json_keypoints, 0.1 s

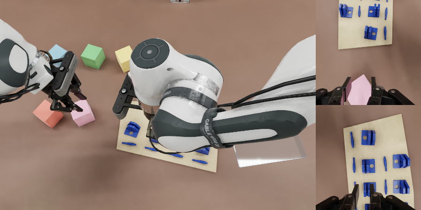R 322 59 135, 2 0 -100, 97 -24 2, 19. L 396 316 121, -5 -37 -93, -99 13 0, 36. Camera 2 13 876, 46 7 -88, 5 -100 -5
{"right": {"points": [318.9, 59.8, 255.0, 302.7, 64.2, 134.5, 340.9, 54.6, 135.5]}, "left": {"points": [401.9, 360.3, 232.5, 368.2, 319.2, 121.4, 423.3, 312.1, 121.2]}}

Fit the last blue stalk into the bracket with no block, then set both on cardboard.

{"right": {"points": [299.7, 6.2, 270.6, 279.8, 10.2, 150.6, 318.8, 1.5, 150.5]}, "left": {"points": [401.8, 360.4, 232.3, 368.3, 319.3, 121.2, 423.0, 312.1, 121.1]}}
